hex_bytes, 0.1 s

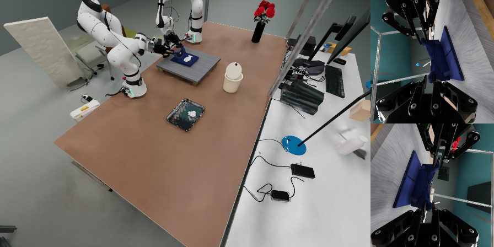R -127 701 1329, 97 12 -21, 16 -97 17, 22. L -55 701 1450, 56 12 -82, 7 98 19, 21. Camera 862, -1 81 59, 100 2 0

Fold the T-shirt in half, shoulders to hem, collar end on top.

800800800800800800C10800800800800800800C02
